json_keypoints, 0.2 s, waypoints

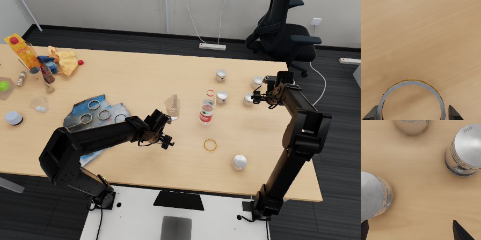R 492 -373 74, 55 -2 -84, -2 -100 1, 72. L 264 113 48, 38 -18 -91, -42 -91 0, 58. Camera -158 1 867, 54 3 -84, 6 -100 1
{"right": {"points": [426.0, -370.4, 174.5, 492.5, -326.6, 73.6, 490.7, -418.7, 74.5]}, "left": {"points": [217.5, 134.5, 156.5, 247.3, 78.0, 47.7, 280.0, 148.6, 47.9]}}

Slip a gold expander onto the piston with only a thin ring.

{"right": {"points": [401.7, -348.2, 175.9, 465.4, -299.4, 75.5, 470.8, -391.4, 76.5]}, "left": {"points": [217.7, 134.6, 156.4, 250.1, 83.9, 47.5, 277.5, 143.2, 47.7]}}
